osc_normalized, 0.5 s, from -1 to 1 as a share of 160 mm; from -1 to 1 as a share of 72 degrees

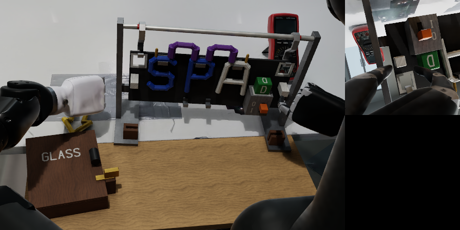R 500 -200 142, 93 13 -35, -7 98 20, 30, tips -6 87 169, -6 140 177, -16 96 119, -34 97 119, -51 98 109. L 598 233 49, 75 7 -65, 8 -100 -2, 28, tips -14 93 170, -15 146 177, 1 103 122, 22 107 121, 38 110 118. Camera -115 202 719, 70 -17 -70, -14 -98 10

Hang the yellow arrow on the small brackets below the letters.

[-0.003, 0.006, 0.004, 0.000, -0.003, 0.003, 0.27, 0.000, 0.000, 0.000, 0.000, 0.000, 0.000, 0.000, 0.000, 0.000, 0.000, 0.000, 0.000, 0.000, 0.000, 0.000, 0.045, 0.032, -0.073, -0.019, 0.049, 0.027, 0.28, 0.000, 0.000, 0.000, 0.000, 0.000, 0.000, 0.000, 0.000, 0.000, 0.000, 0.000, 0.000, 0.000, 0.000, 0.000]
